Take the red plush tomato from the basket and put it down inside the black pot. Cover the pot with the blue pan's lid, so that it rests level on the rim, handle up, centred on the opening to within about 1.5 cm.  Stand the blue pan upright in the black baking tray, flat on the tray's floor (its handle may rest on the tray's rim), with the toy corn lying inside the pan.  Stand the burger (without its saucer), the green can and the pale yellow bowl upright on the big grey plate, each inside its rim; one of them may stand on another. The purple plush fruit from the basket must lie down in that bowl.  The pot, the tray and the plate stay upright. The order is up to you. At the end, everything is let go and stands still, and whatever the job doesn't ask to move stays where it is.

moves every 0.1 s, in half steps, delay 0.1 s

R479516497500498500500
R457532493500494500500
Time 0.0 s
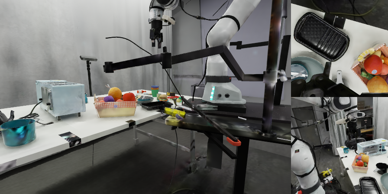C511 R519474523502600497452499412088e622387470

R420560487502490501500
R391584483502486501500
R371600478500484500500
R361608477498484499500
R359612481498486499500
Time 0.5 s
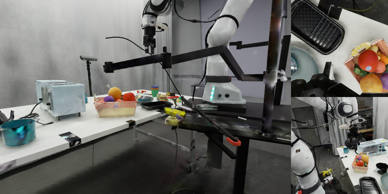C511 R506485520501600500460500408088e610385475

R360616484497486501500
R372626487497486501500
R382634489499486502500
R400640493500484500500
R414642495500484500500
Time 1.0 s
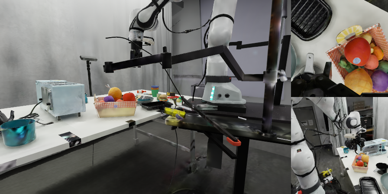C511 R485508516500600499469499405088e585385485

R433622502502484501500
R446600506502486501500
R461558508504490502500
R472526509504492502500
R479502508504494502500
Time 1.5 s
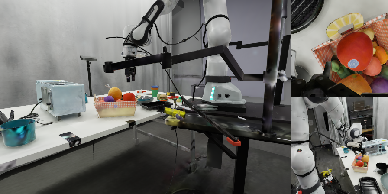C511 R477529515501600498475499403088e567391492

R485492508
R488490508
R490492507
R494496504
R497498503
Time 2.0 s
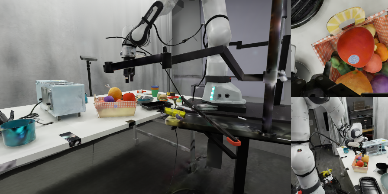C511 R475529516500600500476500403088e565392492

hold
hold
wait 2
R496528500500488500500
R489554499500476500500
R487582499500472500500
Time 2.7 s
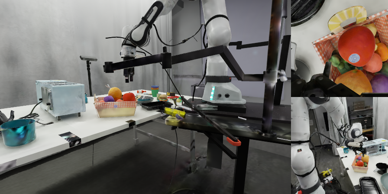C511 R474529516500600500480500402088e564393493

R486602496500472500500
R487598499500480500500
R489586499499490502500
R488562501
R489544504
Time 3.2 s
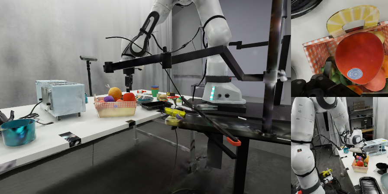C511 R474545515501600500493500400088e555399496

R496528505
R503520503
R503510503
R502506505
R502502505
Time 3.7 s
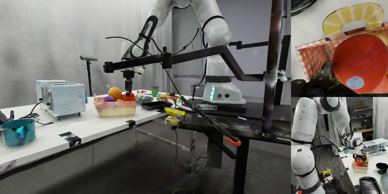C511 R474550514501600500494500400088e552402498

R502502505
R502502505
R502502505
R504502506
R505502504
R506500501
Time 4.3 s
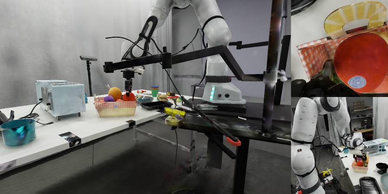C511 R473551515500600500494500400088e552402498

R504500500
hold
hold
hold
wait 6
R500496500500500500460
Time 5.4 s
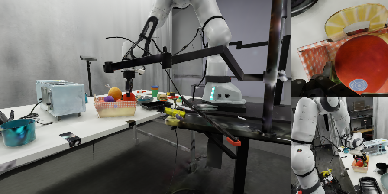C511 R474551515500600500494500400088e552402498

R500496500500500500460
R500496500500500500460
R501498498500500500460
R503498499499500497460
R503500499499500497460
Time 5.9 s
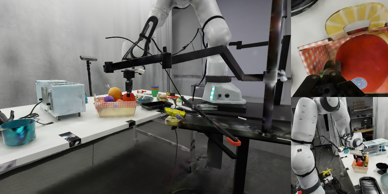C511 R474551515499600500494500400065e552402498

R503500499499500497460
R503500499499500497460
hold
hold
hold
hold
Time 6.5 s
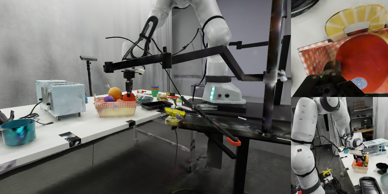C511 R474551515500600500494500400064e552401498

R498470499
R496440500
R492394507
R490356513
R477354549
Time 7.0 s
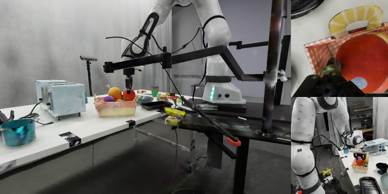C511 R474543516502600501494501400064e556399497

R468366584
R454412622
R443456646
R434500657495498502490
R424530659493498501490
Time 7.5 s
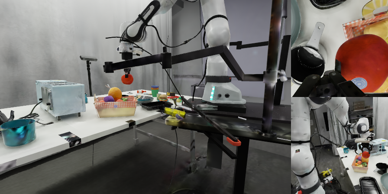C511 R469520535501600503493503400064e564394497

R419564650493498501490
R417584642493498501490
R426592613493498501490
R434590586493498501490
R448568551495498502490
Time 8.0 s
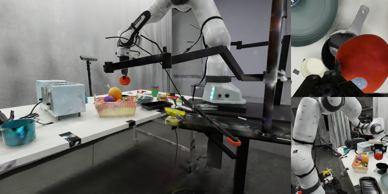C511 R461527562501600503493503400064e553405509

R460544525494498504490
R470524508494498504490
R477514502494498504490
R480512500494500504490
R483514499
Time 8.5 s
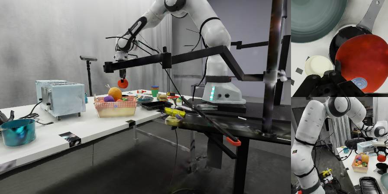C511 R457532566501600502494502400064e548411513

R487516500
R491514500
R495510502
R497504501
hold
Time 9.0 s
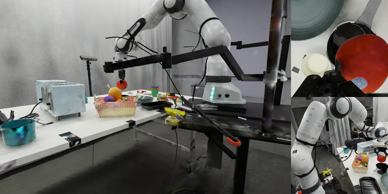C511 R456534566500600499494499400064e547413514

R500496500
R501496498
R501496498
R502498496
R501498498
R503498499
R503498499
R503498499
R493528506
R482558509
R482602511
R478638514
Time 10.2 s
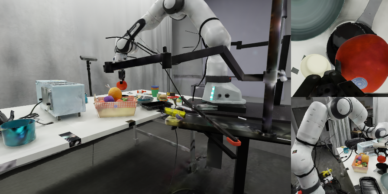C511 R455536566501600499494499400064e546415515

R481640513
R481626513
R483592514
R482562516
R487540514505498503490
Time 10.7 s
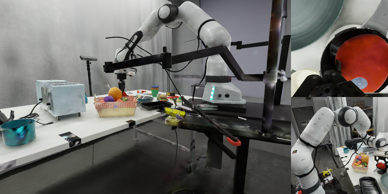C511 R455558566501600498493498400064e540426519

R493528510505498503490
R496520509506498501490
R497514507
R496512509
R496510509
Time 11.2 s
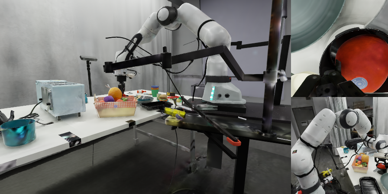C511 R454561566501600498493498400064e539428520

R496510509
R496510509
R497510507
R498508508
R499506506
R498502504
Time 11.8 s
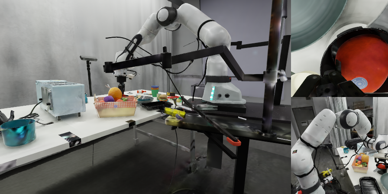C511 R454562567500600499495499400064e538429519

hold
hold
hold
hold
hold
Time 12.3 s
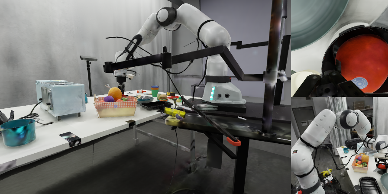C511 R454562567500600501495501400064e538429519

hold
R503500499498500499514
R503500499498500499514
R503500499498500499514
R503500499498500499510
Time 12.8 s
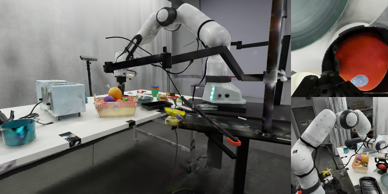C511 R454562567500600501494501400073e538429519

R503498499
R503498499
R503498499
R503498499
R502498501
R500498500
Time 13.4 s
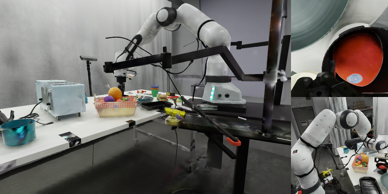C511 R454562567501600500494500400078e538429519

hold
R501468498
R501438498
R521422512499522502495
R542412524499542502495
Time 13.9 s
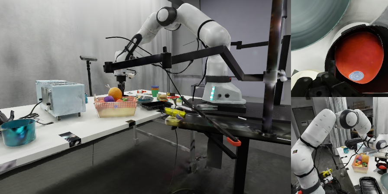C511 R453559568501600500493501400078e539428519

R569428536499566502490
R593450543497582501494
R603470543497590501489
R606480542497594501494
R601482543499596502490
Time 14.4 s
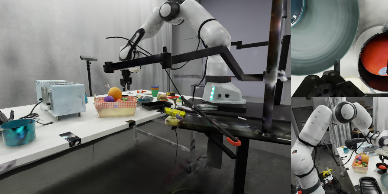C511 R464550579501600501453501412064e543421519

R597482543500596504495
R594480546502596505490
R592480545502596505494
R591480547502598505489
R589482546502598505494
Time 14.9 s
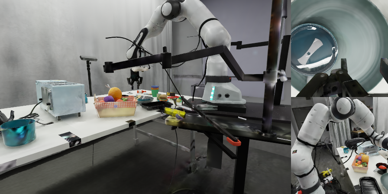C511 R481549590503600500412502453050e547417520

R587482545502596505489
R585482544502594505494
R572484535502578505493
R559484525503566503500
R536486508502542505500
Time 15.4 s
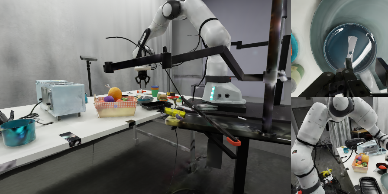C511 R496547602502600499400502507037e550415521

R518488495502526505500
R506490487502514505500
R504490486502508505500
R504490486502506505500
R504490486502506505500
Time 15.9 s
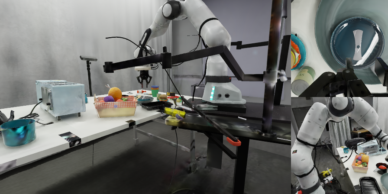C511 R499547603502600500402502519036e550415521

R506490487
R504492491
R504494495
hold
hold
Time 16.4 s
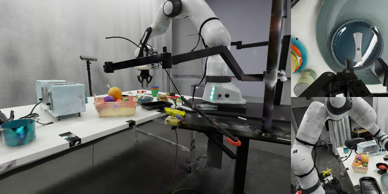C511 R499545602500600500402500522036e551413519

R498504504
R497504503
R497504503
R497504503
R498504504
R498504504
R498504504
R498504504
R493528510502496501500
R486554516505494503500
R484580515509492504500
R484600515509492504500
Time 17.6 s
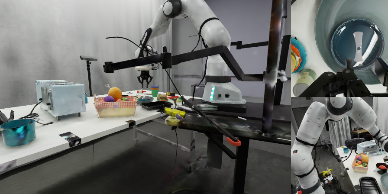C511 R499548602499600502402499521036e550414520

R488594512505492504500
R490580511503494503500
R491556514
R490538513
R492524507
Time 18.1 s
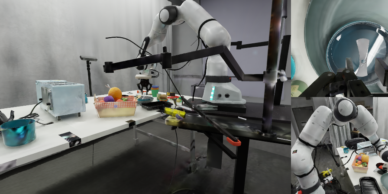C511 R499563603499600506402498519036e545422523

R495518502
R496512500
R495508502
R495506502
R495504502
